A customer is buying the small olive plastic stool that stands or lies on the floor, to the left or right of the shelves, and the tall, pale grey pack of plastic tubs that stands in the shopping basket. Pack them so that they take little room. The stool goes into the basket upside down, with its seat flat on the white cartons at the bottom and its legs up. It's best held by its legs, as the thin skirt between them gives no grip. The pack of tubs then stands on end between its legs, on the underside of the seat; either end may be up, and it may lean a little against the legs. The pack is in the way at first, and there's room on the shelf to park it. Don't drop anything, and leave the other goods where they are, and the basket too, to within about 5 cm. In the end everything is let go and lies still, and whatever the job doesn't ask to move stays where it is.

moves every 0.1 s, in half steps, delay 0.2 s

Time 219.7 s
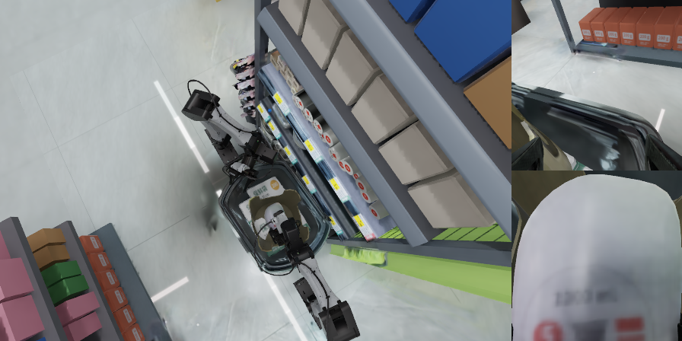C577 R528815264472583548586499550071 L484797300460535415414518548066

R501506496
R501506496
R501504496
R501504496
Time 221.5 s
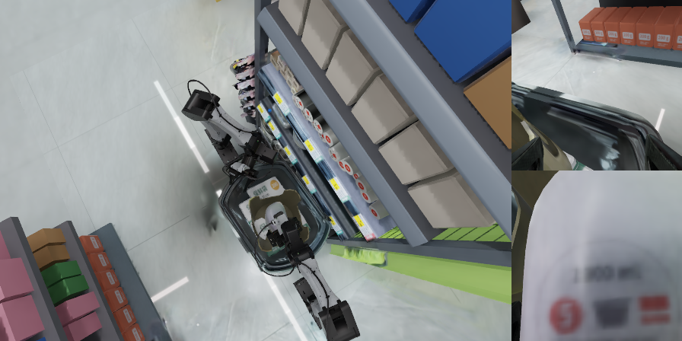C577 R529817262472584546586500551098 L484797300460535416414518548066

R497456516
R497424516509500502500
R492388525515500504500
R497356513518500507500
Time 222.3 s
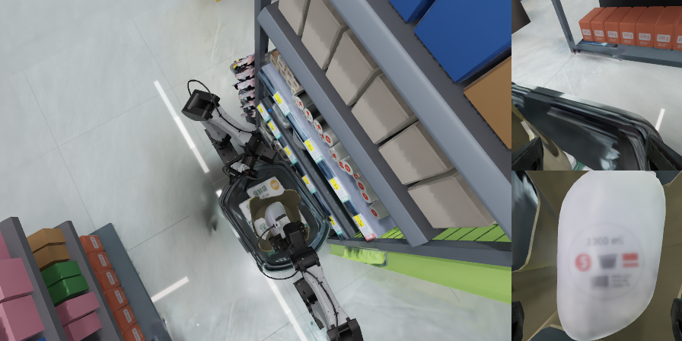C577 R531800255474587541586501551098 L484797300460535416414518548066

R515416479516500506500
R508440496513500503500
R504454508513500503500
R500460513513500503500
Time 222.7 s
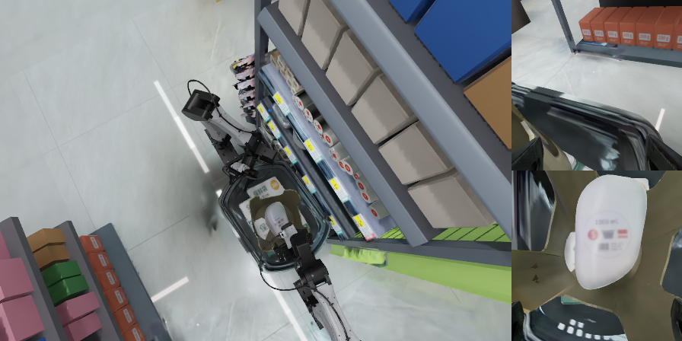C577 R534790249473586543586501551098 L484797300460535416414518548066

R500462513513500503500
R500462513513500503500
R500462513513500503500
R501468511510500503500
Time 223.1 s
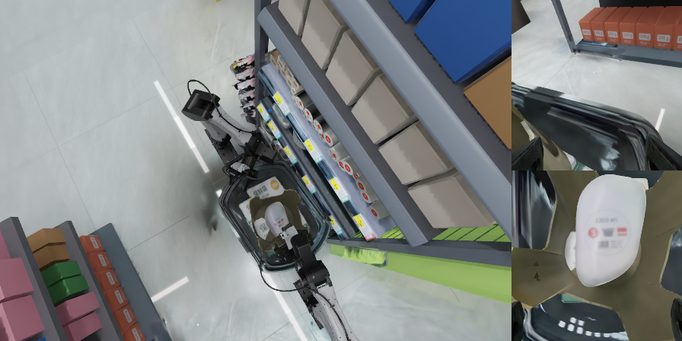C577 R534789249473586544586501551098 L484797300460535416414518548066

R502480507507500501500
R502492504
hold
hold
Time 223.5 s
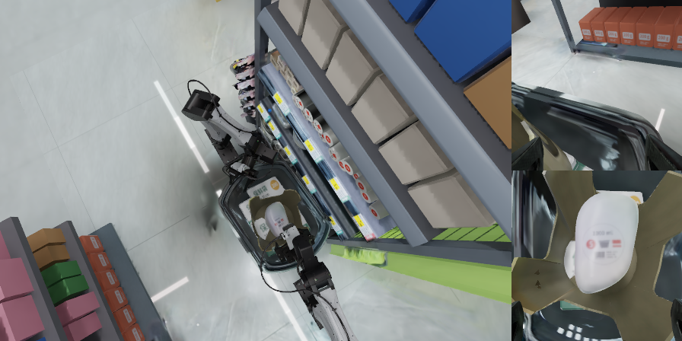C577 R534785250472583548586500551098 L484797300460535416414518548066

hold
hold
hold
hold
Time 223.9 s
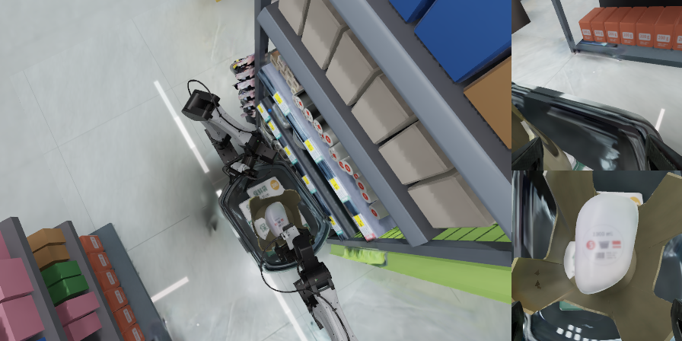C577 R534785250472583548586500551098 L484797300460535416414518548066

hold
hold
hold
hold
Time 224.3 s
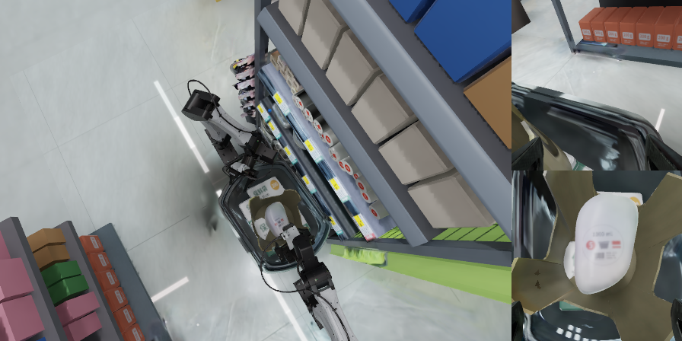C577 R534785250472583548586500551098 L484797300460535416414518548066

hold
hold
hold
hold
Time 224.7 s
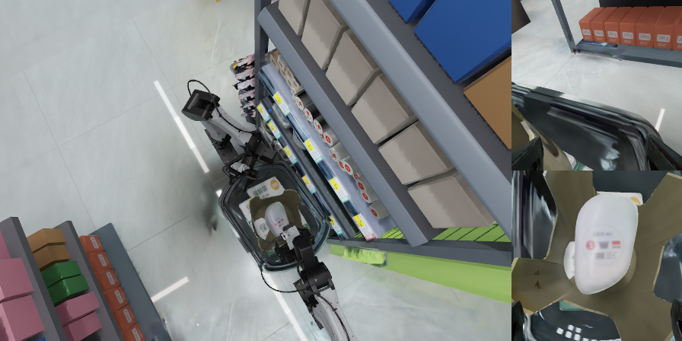C577 R534785250472583548586500551098 L484797300460535416414518548066

done
